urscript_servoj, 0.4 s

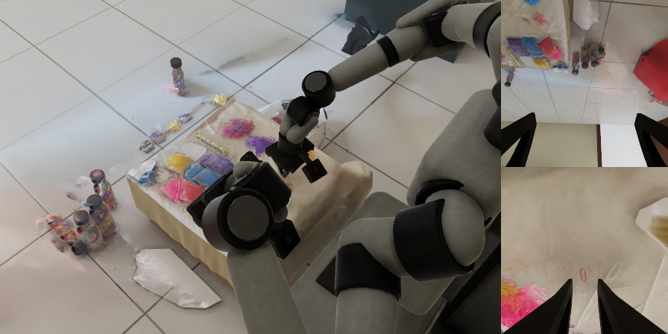R joints -54 40 -78 -100 -42 -17 -64, 367 -73 24, 0 0 -100, 24 97 0, 23. L joints 47 78 109 -140 23 -68 -92, 280 251 330, 56 -2 -83, 0 100 -2, 89. Camera -17 535 921, 40 -48 -78, -77 -64 0
servoj([-0.9340, 0.6981, -1.3606, -1.7472, -0.7387, -0.3049, -1.1207]) # right
rq_move(191) # right
servoj([0.8181, 1.3557, 1.9041, -2.4392, 0.3977, -1.1815, -1.6105]) # left
rq_move(1) # left

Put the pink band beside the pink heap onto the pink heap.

servoj([-0.9154, 0.6836, -1.3651, -1.7271, -0.7553, -0.2934, -1.1160]) # right
rq_move(192) # right
rq_move(2) # left
